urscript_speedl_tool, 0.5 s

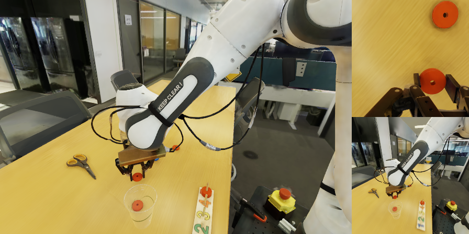R -126 482 480, -1 100 2, -93 0 -37, 37. Camera 532, 2 44 90, 100 -4 0

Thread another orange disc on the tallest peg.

speedl(in_tool([0.111, -0.193, -0.063, -0.01, 0.01, -0.01]), a=5)
rq_move(254)
